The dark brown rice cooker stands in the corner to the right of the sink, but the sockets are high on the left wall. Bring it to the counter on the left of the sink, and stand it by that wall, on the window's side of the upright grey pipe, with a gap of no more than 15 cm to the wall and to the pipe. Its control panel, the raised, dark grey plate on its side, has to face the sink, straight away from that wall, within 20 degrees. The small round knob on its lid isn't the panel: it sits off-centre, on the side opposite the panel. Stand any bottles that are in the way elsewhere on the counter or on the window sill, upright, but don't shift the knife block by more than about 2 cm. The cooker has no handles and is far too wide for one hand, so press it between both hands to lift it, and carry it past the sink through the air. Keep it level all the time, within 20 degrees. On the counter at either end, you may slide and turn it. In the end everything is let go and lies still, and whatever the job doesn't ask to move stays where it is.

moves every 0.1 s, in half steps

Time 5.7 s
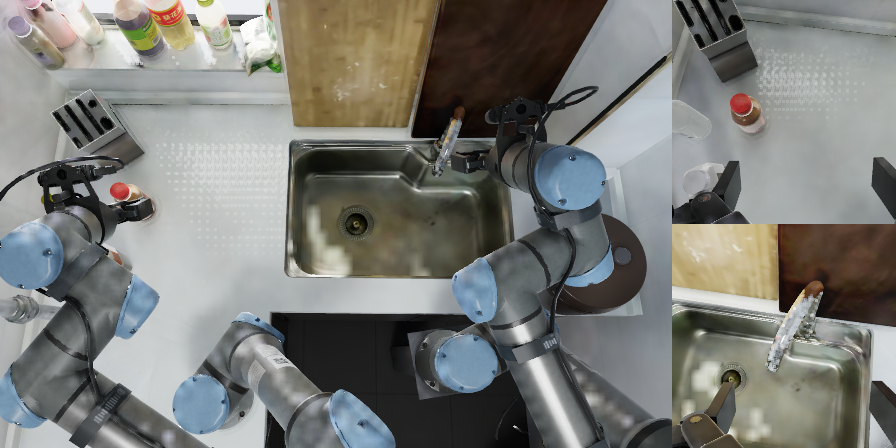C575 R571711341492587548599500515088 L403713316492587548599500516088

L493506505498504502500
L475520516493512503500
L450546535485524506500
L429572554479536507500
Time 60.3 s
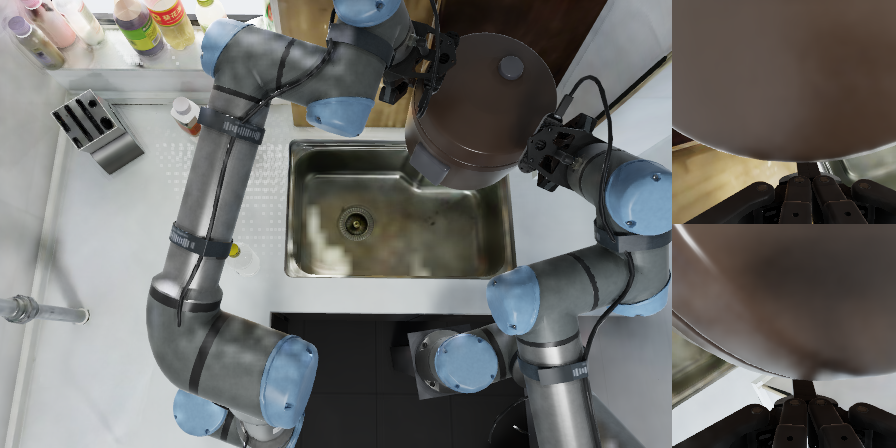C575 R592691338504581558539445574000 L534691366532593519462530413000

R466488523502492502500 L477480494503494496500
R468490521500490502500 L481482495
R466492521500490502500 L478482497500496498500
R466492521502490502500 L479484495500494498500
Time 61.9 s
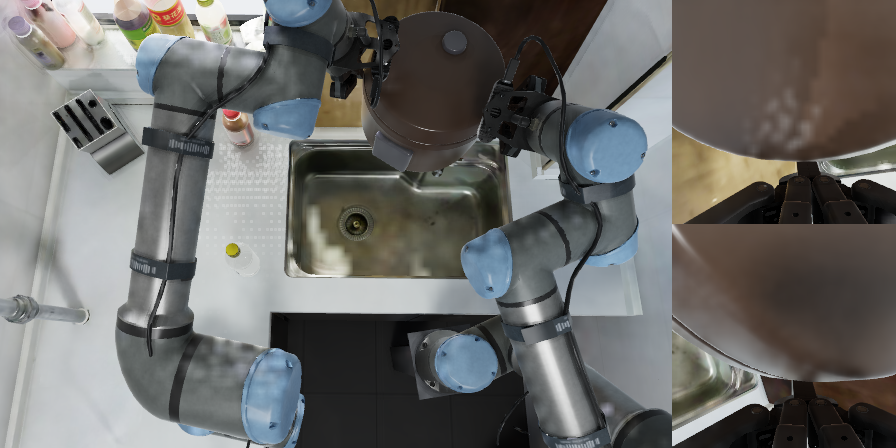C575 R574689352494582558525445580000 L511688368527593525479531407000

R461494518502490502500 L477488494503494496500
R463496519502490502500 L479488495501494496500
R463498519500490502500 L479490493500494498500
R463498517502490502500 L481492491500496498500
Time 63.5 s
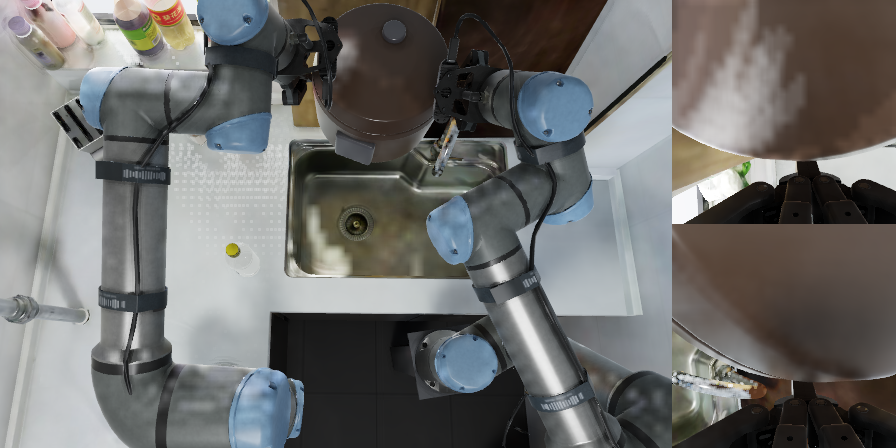C575 R553691364483581555509445583000 L488690367522593529497530405000

R459500514499490504500 L481496491503494496500
R462500512500490502500 L483494491503494496500
R462500512500490502500 L483494491502494498500
R460502510502490502500 L483498491502494498500
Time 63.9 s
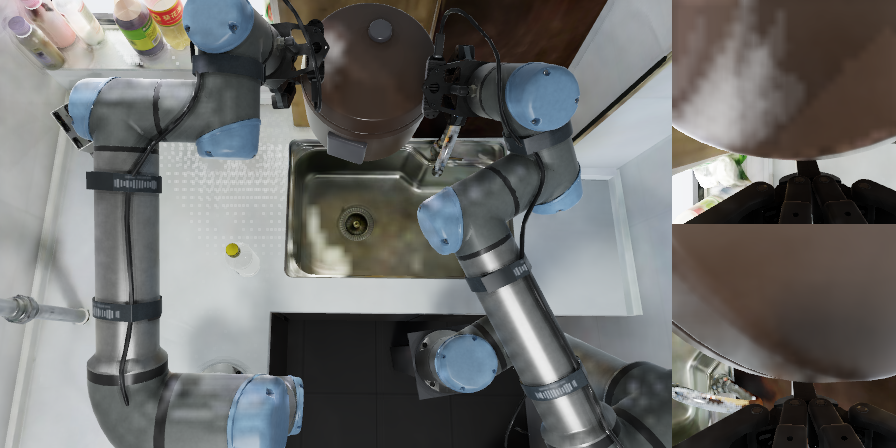C575 R548692366480582554505446584000 L483691366521593531502531405000

R458502510501490504500 L479498489502494498500
R458504510502490502500 L479498491503494496500
R458506510500488502500 L481498489503494496500
R458504510500488502500 L481498491502494498500
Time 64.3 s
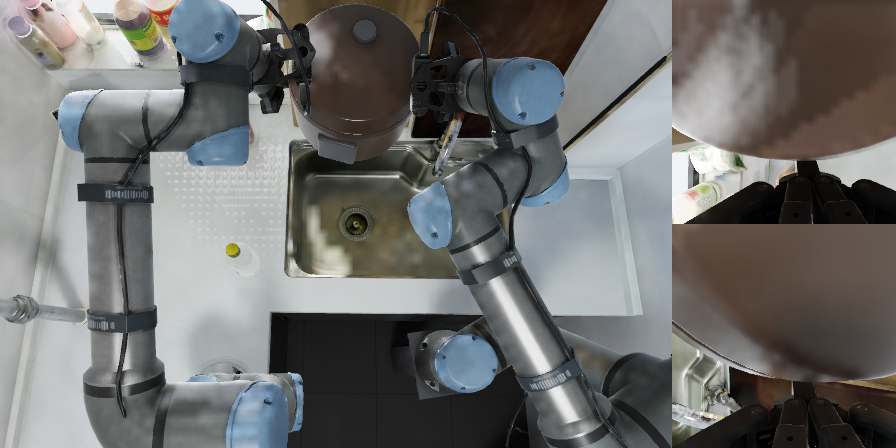C575 R543693368477582553500446584000 L478693365519593532507531405000

R458504510500488502500 L481498489500494498500
R460502510502490502500 L483498491502494498500
R460502508502490502500 L483500489503492496500
R460502508501490504500 L483500489502494498500
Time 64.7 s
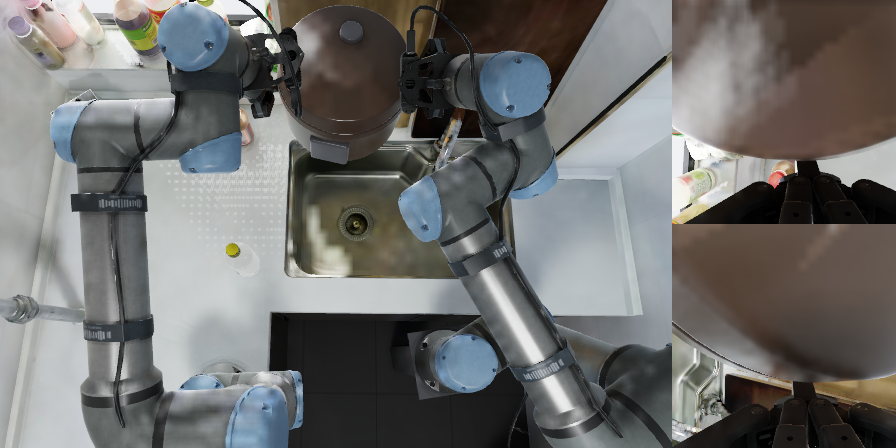C575 R538695371475581552496445584000 L473694364518593533512531406000

R456506508499488504500 L481500489502494498500
R456504508499488504500 L481500489502494498500
R456504508500488502500 L481502489502492498500
R456504508502490502500 L483500489502492498500
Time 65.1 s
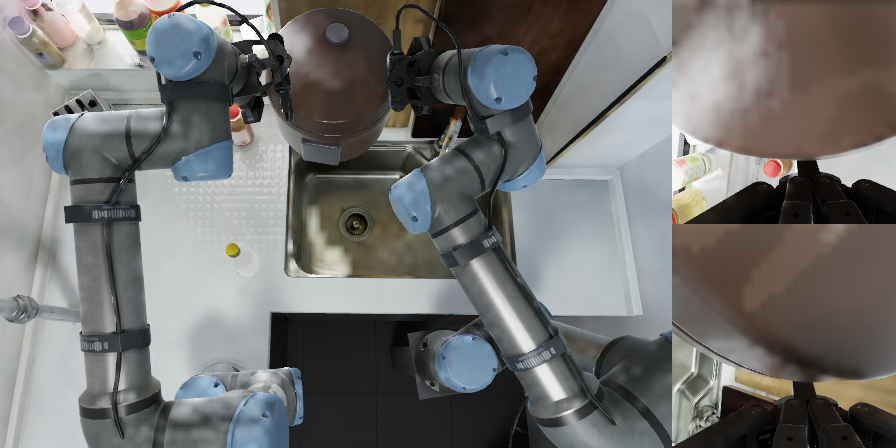C575 R532697373472582550492446584000 L468696363516593534517531406000

R458504508502490502500 L483502489502494498500
R459504506502490502500 L485500490503494496500
R459506504500488502500 L485500490503494496500
R459504504499488504500 L485500490502494498500
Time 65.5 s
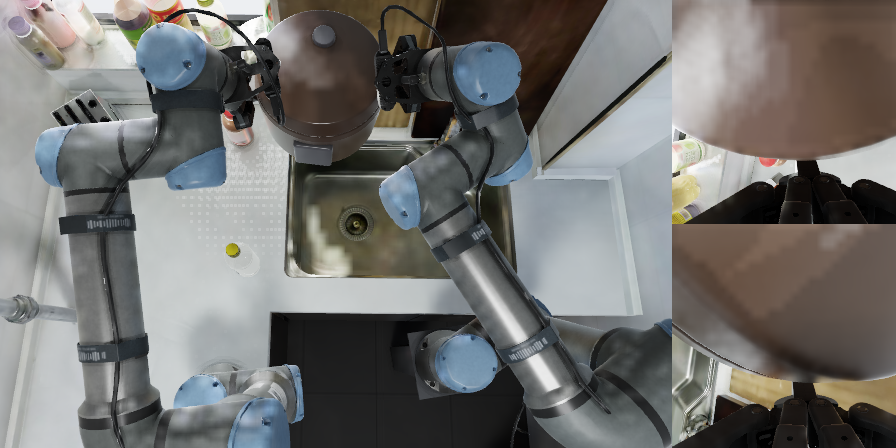C575 R527698374469582549487445583000 L463698361514593534522531407000

R459506504499488504500 L483502489502494498500
R457506504499490504500 L483502489502494498500
R457504504502490502500 L483502489502494498500
R457506504502490502500 L484502487502494498500
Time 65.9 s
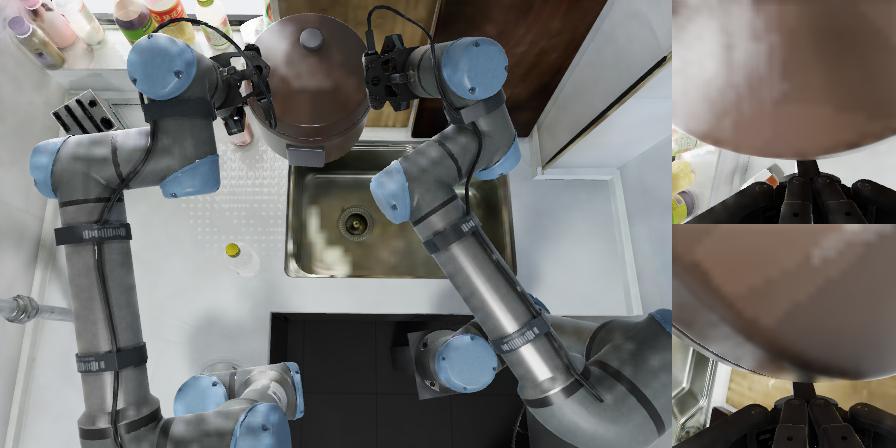C575 R522700376467582547484446582000 L459700360512593535526531409000

R457504504502488502500 L484504487502494498500
R459506502500488502500 L485502490502494498500
R459508502500490502500 L485502490502494498500
R457504502499490504500 L485502490502492498500
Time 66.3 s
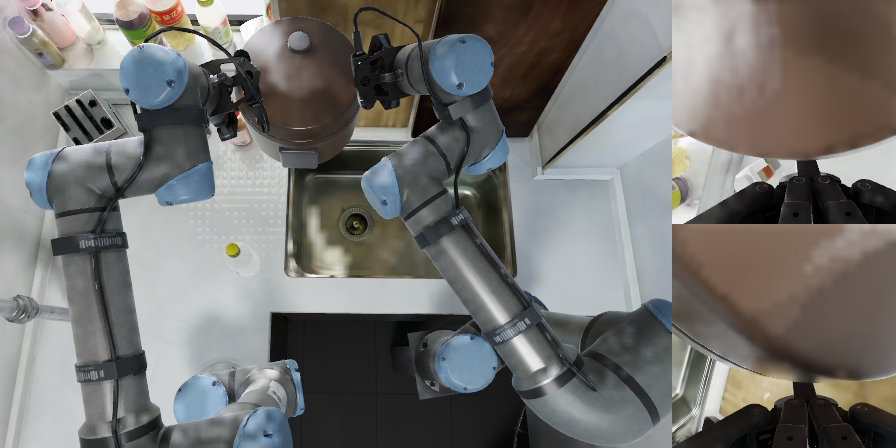C575 R516702377464582546479445581000 L454702358510593535531531410000

R456506499499490504500 L484504487502492498500
R458508500500488502500 L486504488502494498500
R456506499502488502500 L484504487502494498500
R457508502500488502500 L486504488502494498500
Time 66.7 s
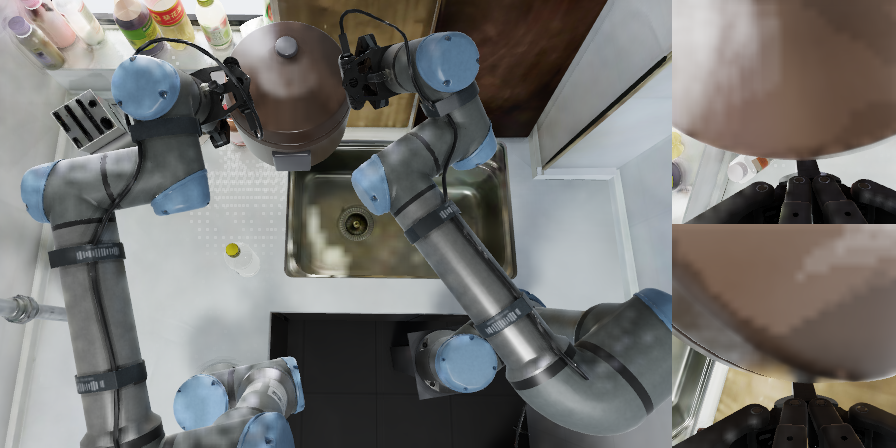C575 R511705378462582544475446580000 L450704356508593536535531412000

R458504500499490504500 L483504489504494499500
R460506500499490504500 L485504490504494499500
R460504498501490504500 L487502490502494498500
R464506499500490502500 L491500491502494498500
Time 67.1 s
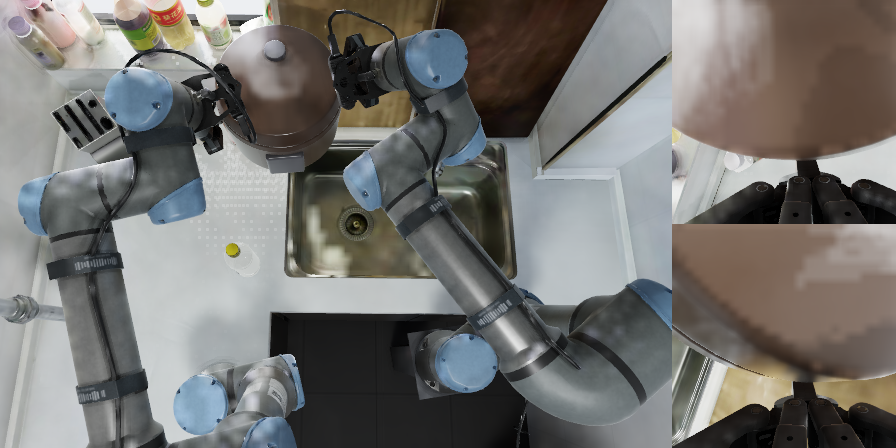C575 R506707379460581542472445579000 L446706354507593536539531414000

R466506495500492502500 L491500491
R468504495500492502500 L495502491502496498500
R470502495500492502500 L495500493
R472504496500492502500 L497500493502496498500
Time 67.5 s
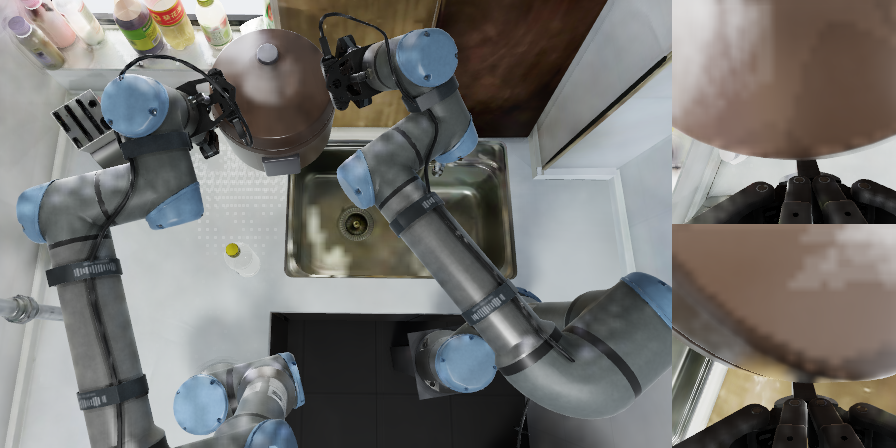C575 R502708380459582540469446578000 L443708352506593536542531415000

R473500494500492502500 L497498493
R475500494500494502500 L499496494
R477500494500494502500 L499496496502498498500
R477498494499494504500 L500496498
